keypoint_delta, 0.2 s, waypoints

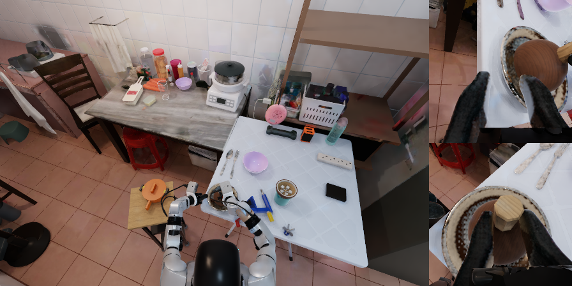R 29 940 465, -25 61 75, 95 -1 32, 25. L -72 976 464, 60 59 54, 80 -47 -37, 31. Camera 1034, -1 76 65, 100 2 0

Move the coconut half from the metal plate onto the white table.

R532448537548496520501497498 L500499500496504502504500498
